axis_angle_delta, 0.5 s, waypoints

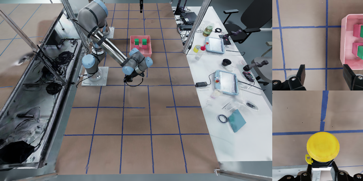R 325 -476 92, -67 -5 -74, 2 -100 5, 34. L 485 277 335, 0 0 -100, 0 -100 0, 65. Camera 429 -1117 1012, 0 49 -87, 100 0 0

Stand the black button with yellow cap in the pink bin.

right position: 0.1 0.2 0.8; rotation: -0.58 -0.80 0.17 0.9; gripper: 0.0
left position: 0.0 0.0 0.0; gripper: 6.5
